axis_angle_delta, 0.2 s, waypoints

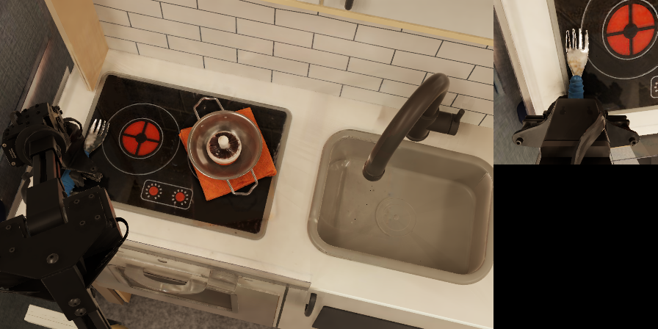R 264 205 17, 0 0 -100, -15 -99 0, 20. Camera 2 -102 872, 36 9 -93, 24 -97 0

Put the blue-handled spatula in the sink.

position: -0.2 -0.2 2.1; rotation: -0.34 0.71 0.62 0.8; gripper: 0.0
